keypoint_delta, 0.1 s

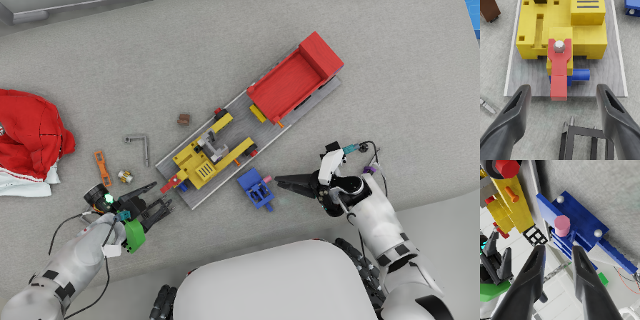R 94 989 49, -86 49 15, 38 80 -46, 18. L -142 946 19, 65 50 57, 65 2 -76, 41. Camera 1023, 1 100 9, 100 -1 0

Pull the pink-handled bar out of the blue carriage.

R500500500502504498498497502 L518491507500512488497511497
